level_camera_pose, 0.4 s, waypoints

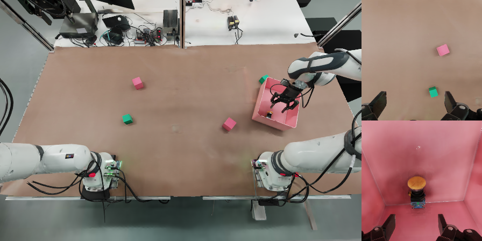R 621 830 382, -20 88 -44, 90 -1 -43, 66. L -473 380 554, -2 100 5, 100 1 7, 85. Camera 935, -1 94 35, 100 1 0
R655707345480588456590499457066 L382595388498600505600501507085

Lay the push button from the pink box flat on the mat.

R650727336480588457590500457067
